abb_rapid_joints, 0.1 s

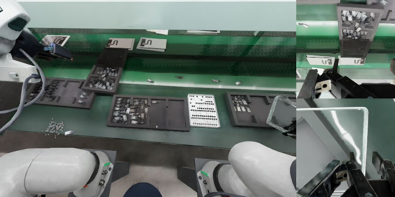R joints -55 9 -3 -146 3 155 -117, 241 -691 48, 1 0 -100, -83 55 0, 36. L joints 4 -64 7 -159 1 127 9, 350 366 400, 51 -1 -86, 0 100 -2, 88. Camera 43 10 704, 47 7 -88, 8 -100 -3
T_ROB_R: MoveAbsJ [-54.6,8.8,-3.2,-146.1,3.1,154.5,-117.0], vmax, fine, tool0;
T_ROB_R: g_MoveTo 35.8;
T_ROB_L: MoveAbsJ [4.4,-63.7,7.1,-159.3,0.7,126.6,9.1], vmax, fine, tool0;
T_ROB_L: g_MoveTo 87.9;

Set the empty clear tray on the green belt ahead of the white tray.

T_ROB_R: MoveAbsJ [-54.5,9.8,-3.2,-146.0,2.3,155.4,-116.6], vmax, fine, tool0;
T_ROB_R: g_MoveTo 0.1;
